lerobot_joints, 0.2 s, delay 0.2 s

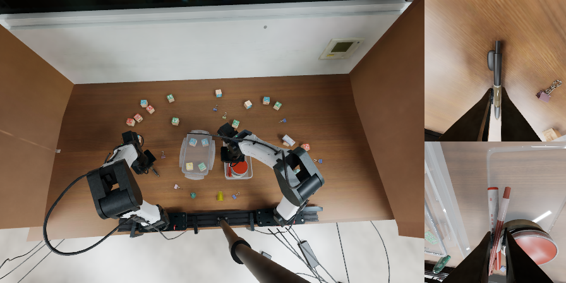R joints 34 106 63 -44 -7 37, 259 -51 41, -2 14 -99, -4 -99 -14, 16. L joints 19 100 48 -38 0 -22, 256 333 15, 0 0 -100, 66 -75 1, 11. Camera 15 41 918, 36 -2 -93, -5 -100 0
{"right_j1.pos": 33.6, "right_j2.pos": 105.7, "right_j3.pos": 62.8, "right_j4.pos": -43.5, "right_j5.pos": -6.8, "right_j6.pos": 36.9, "right_grip.pos": 17, "left_j1.pos": 18.8, "left_j2.pos": 99.8, "left_j3.pos": 48.4, "left_j4.pos": -38.0, "left_j5.pos": 0.1, "left_j6.pos": -21.5, "left_grip.pos": 11}

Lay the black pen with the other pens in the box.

{"right_j1.pos": 33.6, "right_j2.pos": 104.6, "right_j3.pos": 63.6, "right_j4.pos": -44.1, "right_j5.pos": -5.4, "right_j6.pos": 36.9, "right_grip.pos": 15, "left_j1.pos": 18.7, "left_j2.pos": 96.5, "left_j3.pos": 51.7, "left_j4.pos": -44.1, "left_j5.pos": 0.0, "left_j6.pos": -21.6, "left_grip.pos": 0}
